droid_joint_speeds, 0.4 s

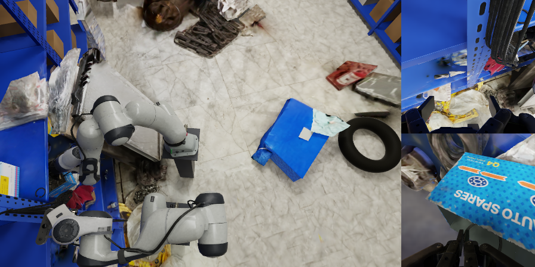R joints 37 29 -9 -128 16 209 142, 661 45 177, 76 23 -61, -57 68 -45, 5. L joints 4 -64 5 -162 1 124 7, 345 299 380, 45 -1 -89, 0 -100 2, 87. Camera -212 270 1443, 3 -39 -92, -100 -8 0

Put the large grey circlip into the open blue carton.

[-0.02, 0.04, 0.01, 0.05, 0.01, -0.01, -0.01, 0.99, 0.00, 0.00, 0.00, 0.00, 0.00, 0.00, 0.00, 0.00]
